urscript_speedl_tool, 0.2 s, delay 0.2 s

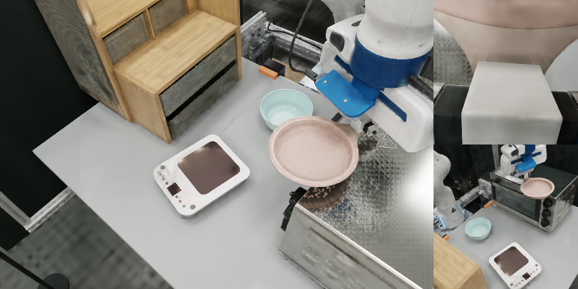R 193 443 375, 0 100 0, -45 0 89, 20. Camera 715, -6 79 61, 100 8 0

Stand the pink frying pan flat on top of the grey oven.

speedl(in_tool([-0.130, -0.202, 0.007, 0.00, 0.02, 0.19]), a=5)
rq_move(255)
